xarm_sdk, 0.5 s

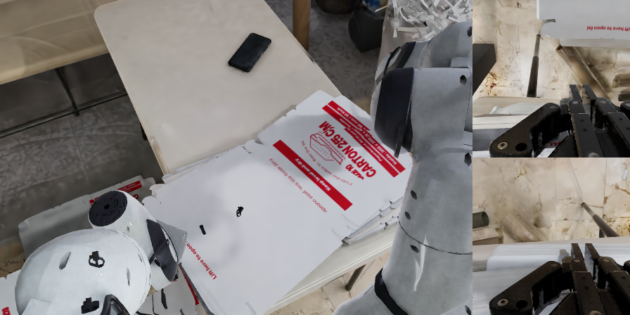R 417 -705 59, 0 2 -100, -100 6 0, 10. L 373 0 47, -1 -18 -98, 100 5 -2, 10. Camera 0 18 1019, 49 -24 -84, -44 -90 0
right.set_servo_cartesian([416.8, -705.0, 58.7, 180.0, 1.1, -93.2])
right.set_gripper_position(101)
left.set_servo_cartesian([373.4, -0.2, 46.8, -178.6, 10.4, 92.9])
left.set_gripper_position(97)

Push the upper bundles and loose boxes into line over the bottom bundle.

right.set_servo_cartesian([416.6, -705.1, 58.8, 180.0, 1.1, -93.3])
right.set_gripper_position(100)
left.set_servo_cartesian([409.1, 14.4, 46.0, -177.2, 23.0, 93.6])
left.set_gripper_position(95)
